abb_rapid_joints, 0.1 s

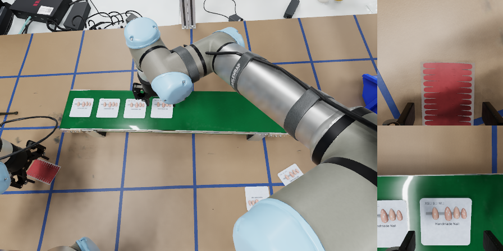R joints 120 -53 74 -111 -90 34, 567 96 111, 0 1 -100, -8 -100 -1, 82. L joints -50 -97 -135 -39 89 -28, 382 522 23, 0 -1 -100, 93 -37 0, 79. Camera 173 -22 811, 41 4 -91, -2 -100 -5
T_ROB_R: MoveAbsJ [119.7,-53.4,74.0,-111.3,-90.4,33.8], vmax, fine, tool0;
T_ROB_R: g_MoveTo 82.2;
T_ROB_L: MoveAbsJ [-49.6,-97.2,-135.1,-39.1,89.4,-28.4], vmax, fine, tool0;
T_ROB_L: g_MoveTo 79.3;

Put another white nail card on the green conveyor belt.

T_ROB_R: g_MoveTo 82.7;
T_ROB_L: MoveAbsJ [-49.4,-94.5,-133.8,-42.9,89.4,-28.7], vmax, fine, tool0;
T_ROB_L: g_MoveTo 79.0;
